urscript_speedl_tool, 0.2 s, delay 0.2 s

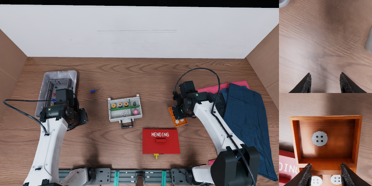R 217 751 250, -5 99 10, 97 3 24, 32. L -278 712 206, -5 98 19, 93 -2 36, 32. Camera 876, 1 89 45, 100 -1 0

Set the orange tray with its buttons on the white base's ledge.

speedl(in_tool([0.070, -0.075, 0.015, 0.02, 0.01, 0.05]), a=5) # right
rq_move(184) # right
speedl(in_tool([0.000, 0.000, 0.000, 0.00, 0.00, 0.00]), a=5) # left
rq_move(164) # left
